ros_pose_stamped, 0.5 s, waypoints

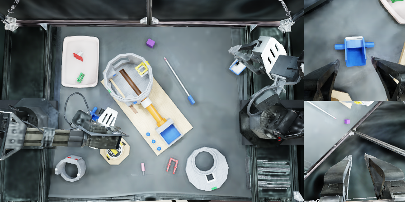R 179 -220 350, 39 57 -72, 26 68 68, 24. L 6 210 49, 28 49 -83, 87 -49 1, 61. Camera 7 6 846, 10 -2 -99, 0 -100 2
right_pose: {position: {x: 0.1786, y: -0.2203, z: 0.3501}, orientation: {x: 0.197, y: 0.906, z: 0.347, w: 0.139}}
right_gripper: {position: 0.0239}
left_pose: {position: {x: 0.0058, y: 0.2103, z: 0.0489}, orientation: {x: -0.825, y: -0.484, z: -0.254, w: 0.146}}
left_gripper: {position: 0.0612}

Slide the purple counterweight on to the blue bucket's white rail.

right_gripper: {position: 0.0252}
left_pose: {position: {x: 0.0150, y: 0.2264, z: 0.0279}, orientation: {x: -0.821, y: -0.487, z: -0.258, w: 0.152}}
left_gripper: {position: 0.0617}
